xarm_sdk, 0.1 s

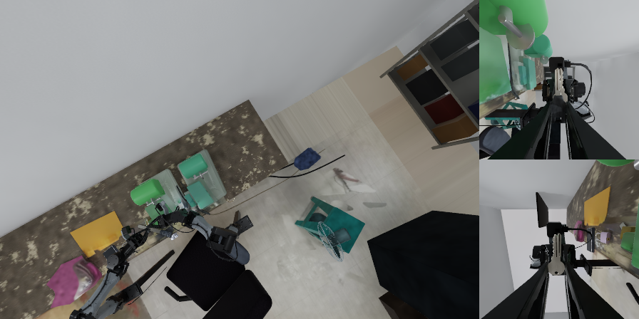R 283 -41 245, 20 98 -1, 0 -1 -100, 26. L 273 -3 242, 31 -95 -2, 2 -1 100, 23. Camera 209 -545 1419, 12 -7 -99, -51 -86 0
right.set_servo_cartesian([282.9, -41.2, 245.0, -90.5, 0.0, -11.3])
right.set_gripper_position(222)
left.set_servo_cartesian([273.2, -3.0, 241.9, 91.1, 0.6, 18.1])
left.set_gripper_position(201)

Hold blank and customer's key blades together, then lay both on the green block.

right.set_servo_cartesian([283.0, -37.1, 240.0, -91.0, 0.4, -11.4])
right.set_gripper_position(0)
left.set_servo_cartesian([273.8, -7.6, 242.0, 91.1, 0.5, 18.1])
left.set_gripper_position(0)
